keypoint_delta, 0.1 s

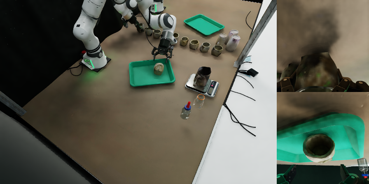R 112 784 876, -29 54 -79, 94 0 -34, 90. L -22 822 1425, 60 79 14, -22 -1 98, 76. Camera 865, -5 79 61, 100 6 0

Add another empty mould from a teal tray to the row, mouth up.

R497534487500497499499496498 L500510497508499462491498539
